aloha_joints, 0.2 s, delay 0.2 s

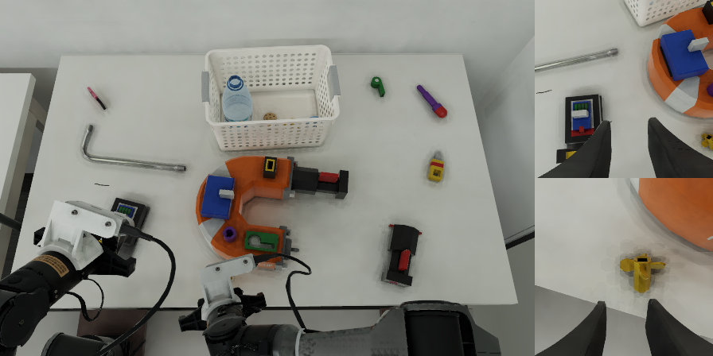R joints 89 107 -68 -32 48 93, 94 82 55, 38 15 -91, 25 -97 -5, 26. L joints -12 37 -42 -9 58 10, 178 232 227, 63 -23 -74, -34 -94 1, 25. Camera 2 5 856, 39 -1 -92, -1 -100 1
[-0.201, 0.641, -0.731, -0.164, 1.011, 0.167, 0.28, 1.545, 1.870, -1.186, -0.552, 0.838, 1.628, 0.29]

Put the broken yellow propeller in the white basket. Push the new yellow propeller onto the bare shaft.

[-0.191, 0.642, -0.734, -0.169, 1.011, 0.177, 0.29, 1.544, 1.876, -1.184, -0.563, 0.865, 1.621, 0.29]
